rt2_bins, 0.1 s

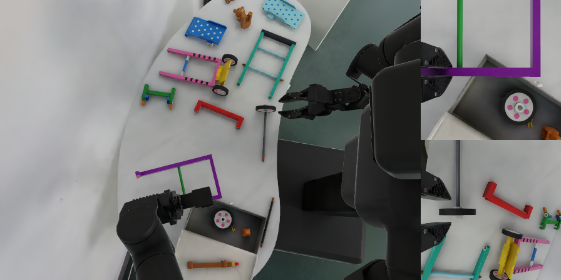R 163 -218 92, 66 -3 -75, 15 -97 17, 34. L 425 177 97, -10 -3 -99, -43 90 1, 12. Camera 329 160 963, 5 -23 -97, -98 -21 0

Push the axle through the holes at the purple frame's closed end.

0 128 128 128 128 128 128 174 128 131 129 128 129 124 255
